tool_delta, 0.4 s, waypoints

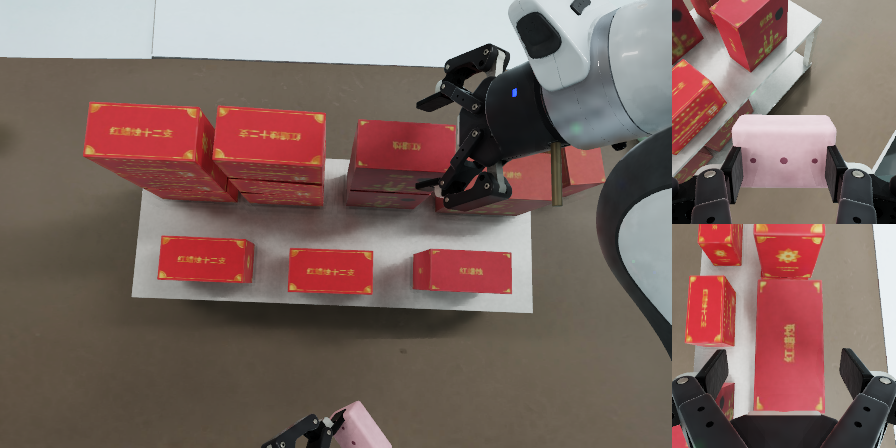R 107 455 148, -49 87 3, 4 -1 100, 88. L 35 499 -171, 49 79 37, 60 0 -80, 54. Camera 876, 3 99 14, 100 -3 0

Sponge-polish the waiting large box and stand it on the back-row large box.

R440515427476506527501 L500500500500500500460
